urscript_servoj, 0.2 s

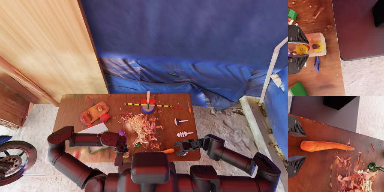R joints -41 -98 82 -136 -19 9 41, 204 -225 55, -8 49 -87, 99 16 0, 44. L joints 81 119 53 -143 -28 -10 -72, 198 178 77, 0 0 -100, 14 99 0, 24. Camera 64 8 1268, 45 1 -90, -1 -100 -1
servoj([-0.7103, -1.7093, 1.4385, -2.3741, -0.3314, 0.1615, 0.7124]) # right
rq_move(150) # right
servoj([1.4099, 2.0830, 0.9223, -2.4974, -0.4942, -0.1764, -1.2521]) # left
rq_move(198) # left

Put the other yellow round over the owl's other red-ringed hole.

rq_move(148) # right
servoj([1.4307, 2.0957, 0.9109, -2.4861, -0.5134, -0.1661, -1.2424]) # left
rq_move(255) # left
